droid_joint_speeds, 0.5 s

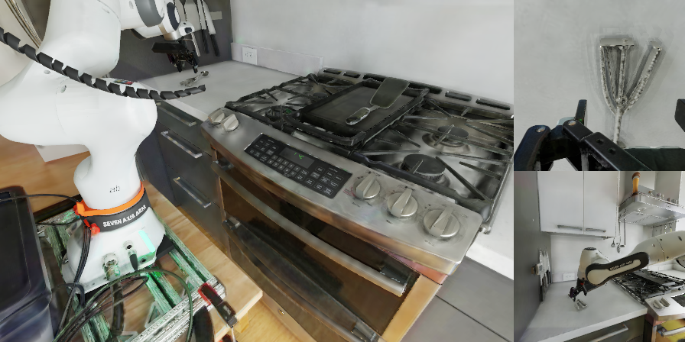R joints 51 47 -2 -64 -9 128 28, 561 626 57, 29 14 -95, -44 90 0, 83. Camera -56 -513 371, 55 60 -59, 73 -69 -2

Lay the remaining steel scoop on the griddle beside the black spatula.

[0.00, 0.06, -0.01, -0.05, 0.00, 0.13, 0.02, 0.06]
